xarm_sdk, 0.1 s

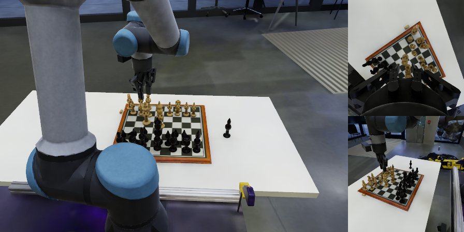R 524 35 160, -1 0 -100, 84 -54 -1, 38. Camera -351 -99 685, 81 2 -59, 2 -100 -1
arm.set_servo_cartesian([523.8, 35.5, 160.0, -179.6, 0.3, 57.6])
arm.set_gripper_position(375)

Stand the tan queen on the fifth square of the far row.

arm.set_servo_cartesian([521.0, 38.4, 156.4, -179.9, -0.2, 57.6])
